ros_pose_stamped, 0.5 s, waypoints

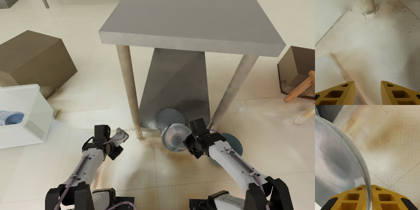R 258 -132 277, 32 17 -93, -70 -62 -35, 3. L 258 239 246, 44 -12 -89, -58 -79 -19, 26. Camera -75 19 1036, 62 2 -79, 3 -100 0
right_pose: {position: {x: 0.2582, y: -0.1316, z: 0.2772}, orientation: {x: -0.894, y: 0.409, z: -0.111, w: 0.144}}
right_gripper: {position: 0.0032}
left_pose: {position: {x: 0.2584, y: 0.2387, z: 0.2463}, orientation: {x: -0.917, y: 0.324, z: -0.232, w: 0.019}}
left_gripper: {position: 0.0263}

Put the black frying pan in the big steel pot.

right_pose: {position: {x: 0.1716, y: -0.2469, z: 0.2862}, orientation: {x: -0.938, y: 0.320, z: -0.043, w: 0.124}}
right_gripper: {position: 0.0000}
left_pose: {position: {x: 0.2922, y: 0.1448, z: 0.2575}, orientation: {x: -0.800, y: 0.533, z: -0.262, w: 0.082}}
left_gripper: {position: 0.0270}
